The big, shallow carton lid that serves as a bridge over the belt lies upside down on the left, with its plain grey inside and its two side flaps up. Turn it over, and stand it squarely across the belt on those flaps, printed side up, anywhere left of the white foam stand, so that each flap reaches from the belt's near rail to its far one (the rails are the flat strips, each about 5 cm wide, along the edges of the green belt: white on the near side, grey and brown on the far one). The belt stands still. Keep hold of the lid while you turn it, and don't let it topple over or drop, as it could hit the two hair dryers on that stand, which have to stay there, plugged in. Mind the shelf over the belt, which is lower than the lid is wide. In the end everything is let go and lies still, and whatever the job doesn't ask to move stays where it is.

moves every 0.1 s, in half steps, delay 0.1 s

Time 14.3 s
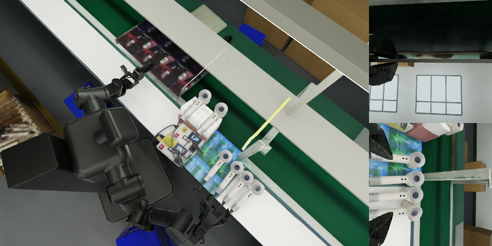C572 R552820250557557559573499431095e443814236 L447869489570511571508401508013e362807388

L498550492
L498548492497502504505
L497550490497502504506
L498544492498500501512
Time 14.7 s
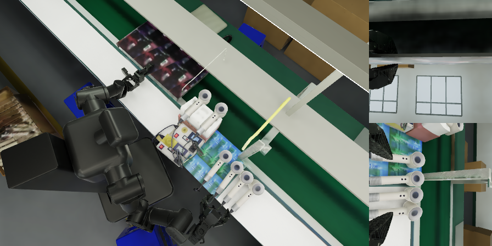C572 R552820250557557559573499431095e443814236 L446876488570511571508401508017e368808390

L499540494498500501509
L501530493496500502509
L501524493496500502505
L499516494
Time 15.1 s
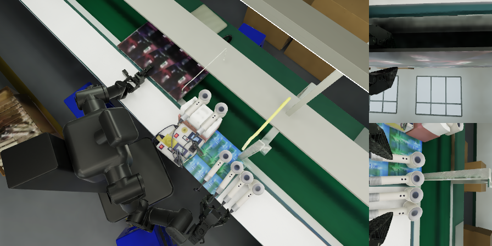C572 R552820250557557559573499431095e443814236 L446881488570511571508401508028e372809392

L501514493
L500512491
L500512491
L498512492
L498514492
L498512492
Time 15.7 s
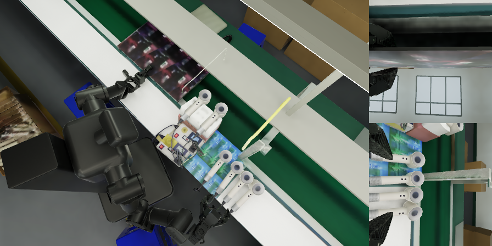C572 R552820250557557559573499431095e443814236 L446881488570511571508401508028e373809392

L499508494
L499504498
hold
hold
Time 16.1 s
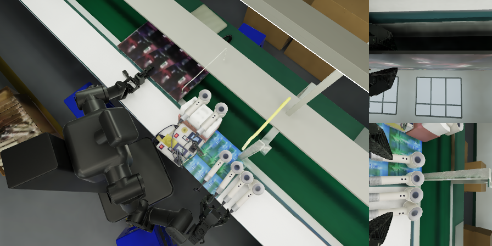C572 R552820250557557559573499431095e443814236 L445882488570512571508401509028e373809392

hold
hold
L493498492
L487498484
L465500469
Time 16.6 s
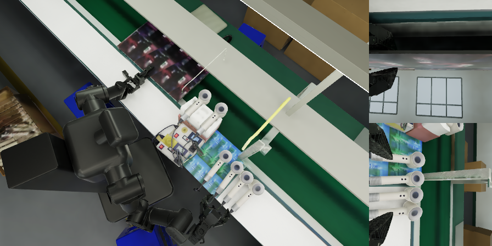C572 R552820250557557559573499431095e443814236 L445882486570512570508401509028e370809390

L448500455
L434502442
L431502437
L427494433499500503505
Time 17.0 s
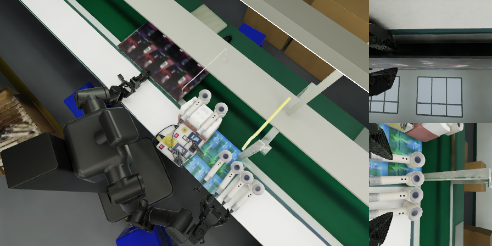C572 R552820250557557559573499431095e443814236 L435882476570512570508401509028e360807382

L424486432499500503505
L431470440496500505519
L440456449495498507517
L457456467497498506518e443460454
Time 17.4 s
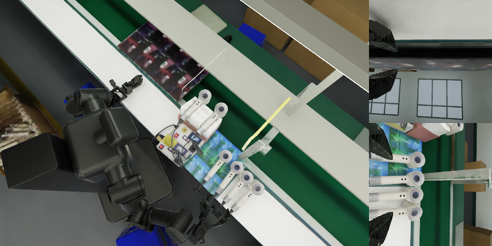C572 R552820250557557559573499431095e443814236 L423876464570516570511401511044e347802373

L470470478497500504511
L485484493500500500506
L495494498
hold
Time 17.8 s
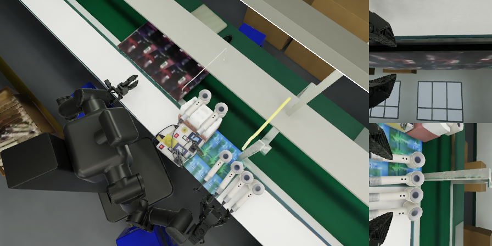C572 R552820250557557559573499431095e443814236 L419873461570517570513402512054e341797368

hold
hold
hold
hold
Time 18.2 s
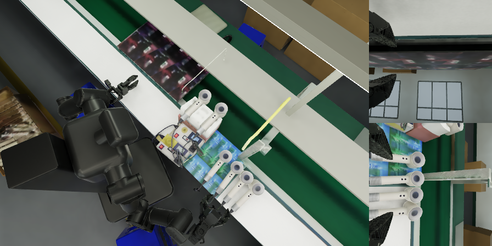C572 R552820250557557559573499431095e443814236 L419873461570517570512402512054e341797368

hold
hold
hold
hold
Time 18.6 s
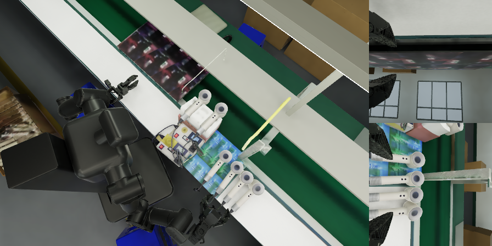C572 R552820250557557559573499431095e443814236 L419872461570517570512401512054e341797368

hold
hold
hold
hold
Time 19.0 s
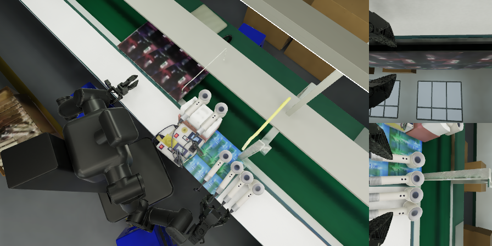C572 R552820250557557559573499431095e443814236 L419872461570517570512401512054e341797368

done
